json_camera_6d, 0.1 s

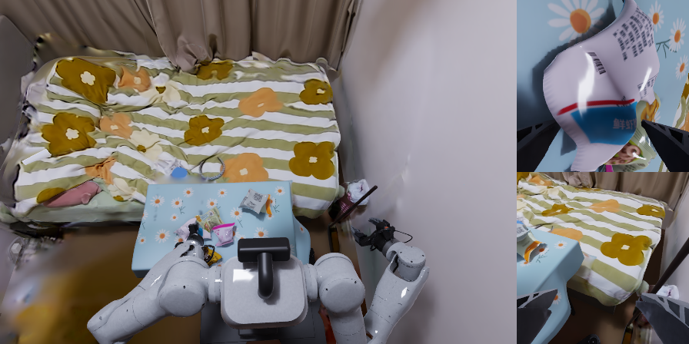R 412 210 1191, -34 -39 86, 92 -33 21, 79. L -268 284 1360, -3 -12 99, -17 -98 -13, 78. Camera 1383, 2 -47 -88
{"right": {"position": [0.412, 0.210, 1.191], "rotation": [-0.203, -0.860, -0.469, 0.918, -0.333, 0.213], "gripper": 0.079}, "left": {"position": [-0.268, 0.284, 1.360], "rotation": [-0.984, 0.175, -0.011, -0.173, -0.977, -0.128], "gripper": 0.078}}

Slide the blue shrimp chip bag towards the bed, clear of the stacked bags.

{"right": {"position": [0.412, 0.210, 1.191], "rotation": [-0.203, -0.860, -0.469, 0.918, -0.333, 0.213], "gripper": 0.079}, "left": {"position": [-0.269, 0.283, 1.365], "rotation": [-0.985, 0.172, -0.013, -0.169, -0.977, -0.129], "gripper": 0.079}}
